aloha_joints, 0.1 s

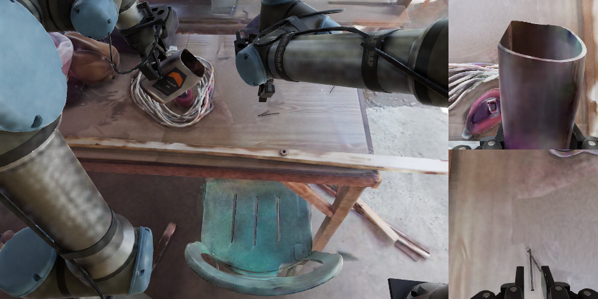R joints -45 -118 -92 -58 94 -55, 540 -5 90, -2 10 -99, 99 16 0, 20. L joints -81 -97 -108 -66 75 98, 521 262 174, 0 -28 -96, -100 -1 0, 57. Camera -111 -5 764, 56 11 -82, 11 -99 -6
[-1.419, -1.687, -1.890, -1.159, 1.317, 1.710, 0.65, -0.783, -2.067, -1.604, -1.011, 1.646, -0.954, 0.23]

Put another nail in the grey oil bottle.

[-1.419, -1.687, -1.890, -1.159, 1.317, 1.710, 0.19, -0.794, -2.130, -1.670, -0.938, 1.561, -1.010, 0.23]
